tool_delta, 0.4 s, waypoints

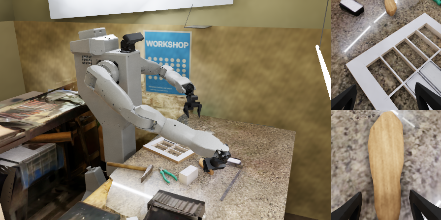R 242 847 1382, -20 79 58, 95 1 31, 58. L 189 703 1808, 10 65 -75, -99 -2 -15, 72. Base. Head -6 50. Camera 873, 0 34 94, 100 0 0

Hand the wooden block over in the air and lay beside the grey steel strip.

R526501441499500500501 L500500500500500500499 B500500500
